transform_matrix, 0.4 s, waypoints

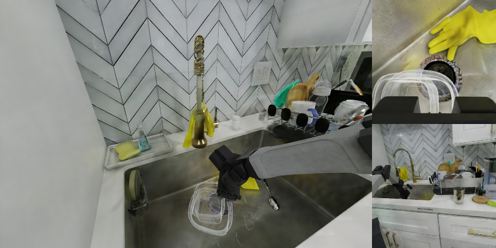R 338 457 98, 45 17 -87, 3 -98 -17, 10. Camera -33 471 600, 86 27 -44, 28 -96 -5
matrix: 0.890 0.035 0.454 0.338 -0.049 -0.984 0.171 0.457 0.453 -0.175 -0.874 0.098; gripper: 0.010

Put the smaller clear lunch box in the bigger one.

matrix: 0.881 0.026 0.472 0.345 -0.066 -0.982 0.178 0.466 0.468 -0.188 -0.863 0.065; gripper: 0.000
